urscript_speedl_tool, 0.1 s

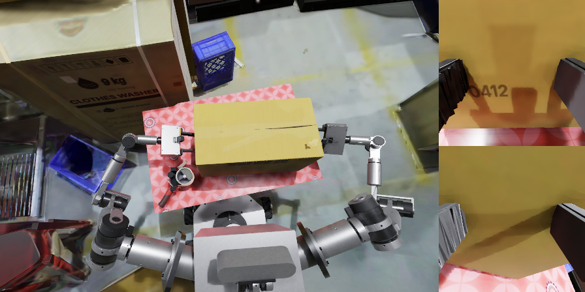R 434 959 329, -94 29 17, -5 -61 79, 71. L -121 958 301, 93 36 6, 7 -2 -100, 72. Camera 1116, 0 96 28, 100 0 0

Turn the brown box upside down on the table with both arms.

speedl(in_tool([0.053, 0.038, -0.022, 0.10, 0.01, 0.29]), a=5) # right
rq_move(1) # right
speedl(in_tool([0.063, 0.003, -0.028, -0.13, 0.01, -0.32]), a=5) # left
rq_move(0) # left
